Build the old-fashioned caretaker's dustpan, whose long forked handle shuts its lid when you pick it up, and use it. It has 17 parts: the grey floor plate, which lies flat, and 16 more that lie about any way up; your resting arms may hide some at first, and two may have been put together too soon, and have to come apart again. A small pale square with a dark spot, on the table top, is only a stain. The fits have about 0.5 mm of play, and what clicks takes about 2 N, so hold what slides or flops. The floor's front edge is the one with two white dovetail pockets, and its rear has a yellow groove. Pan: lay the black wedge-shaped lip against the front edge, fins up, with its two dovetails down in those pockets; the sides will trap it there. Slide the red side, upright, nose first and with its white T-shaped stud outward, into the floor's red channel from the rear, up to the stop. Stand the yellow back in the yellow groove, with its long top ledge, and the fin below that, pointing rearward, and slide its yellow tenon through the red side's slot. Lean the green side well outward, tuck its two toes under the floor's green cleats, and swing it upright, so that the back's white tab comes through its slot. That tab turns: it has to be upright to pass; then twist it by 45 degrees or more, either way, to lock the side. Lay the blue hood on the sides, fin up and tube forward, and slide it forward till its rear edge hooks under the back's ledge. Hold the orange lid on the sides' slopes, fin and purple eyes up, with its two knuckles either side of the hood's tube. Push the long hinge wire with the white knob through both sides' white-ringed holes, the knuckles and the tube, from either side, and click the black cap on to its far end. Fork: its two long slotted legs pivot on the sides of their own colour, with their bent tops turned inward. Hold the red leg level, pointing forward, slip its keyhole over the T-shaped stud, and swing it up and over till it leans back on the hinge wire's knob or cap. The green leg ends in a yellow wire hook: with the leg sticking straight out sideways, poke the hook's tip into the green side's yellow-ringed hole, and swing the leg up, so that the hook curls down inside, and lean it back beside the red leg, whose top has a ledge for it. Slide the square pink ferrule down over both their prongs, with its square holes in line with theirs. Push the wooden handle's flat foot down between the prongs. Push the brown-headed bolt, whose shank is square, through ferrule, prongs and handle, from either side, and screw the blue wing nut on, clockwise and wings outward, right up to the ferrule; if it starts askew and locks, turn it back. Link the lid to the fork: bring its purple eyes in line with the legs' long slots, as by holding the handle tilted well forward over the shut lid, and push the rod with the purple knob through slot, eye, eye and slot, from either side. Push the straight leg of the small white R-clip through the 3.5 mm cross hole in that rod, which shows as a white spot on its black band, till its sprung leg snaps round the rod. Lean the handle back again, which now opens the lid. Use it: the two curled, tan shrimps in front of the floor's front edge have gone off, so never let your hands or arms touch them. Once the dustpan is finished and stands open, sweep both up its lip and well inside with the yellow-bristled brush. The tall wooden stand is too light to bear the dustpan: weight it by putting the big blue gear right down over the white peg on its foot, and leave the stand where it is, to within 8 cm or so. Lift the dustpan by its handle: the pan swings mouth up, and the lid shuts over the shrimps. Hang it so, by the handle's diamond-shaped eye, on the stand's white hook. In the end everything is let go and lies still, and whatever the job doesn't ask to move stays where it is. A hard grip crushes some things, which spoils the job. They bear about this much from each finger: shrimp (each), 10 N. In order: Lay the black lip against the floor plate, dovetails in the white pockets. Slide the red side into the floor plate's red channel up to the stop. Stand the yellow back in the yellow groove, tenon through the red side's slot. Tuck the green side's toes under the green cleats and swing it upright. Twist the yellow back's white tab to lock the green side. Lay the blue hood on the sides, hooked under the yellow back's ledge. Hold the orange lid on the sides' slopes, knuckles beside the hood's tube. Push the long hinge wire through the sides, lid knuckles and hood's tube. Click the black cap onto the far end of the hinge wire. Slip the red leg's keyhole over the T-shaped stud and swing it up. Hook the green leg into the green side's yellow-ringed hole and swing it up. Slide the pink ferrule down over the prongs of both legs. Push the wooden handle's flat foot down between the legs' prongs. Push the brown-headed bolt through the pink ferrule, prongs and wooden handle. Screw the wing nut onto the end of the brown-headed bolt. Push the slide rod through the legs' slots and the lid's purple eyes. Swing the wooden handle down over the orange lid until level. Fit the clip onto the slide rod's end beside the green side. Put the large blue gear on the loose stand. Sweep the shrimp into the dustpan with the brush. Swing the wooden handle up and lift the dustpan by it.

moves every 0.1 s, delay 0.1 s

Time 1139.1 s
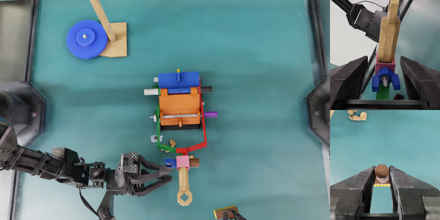C577 R530663229486571569598499522014 L495665251600502499498590457035

hold
hold
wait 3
L507502501
L512502501
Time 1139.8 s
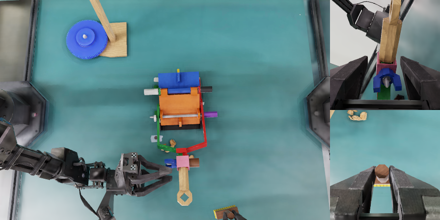C577 R530663229486571569598499522014 L495665251600502499498590457035

L516501500
L515504500
L512505499
L510505498
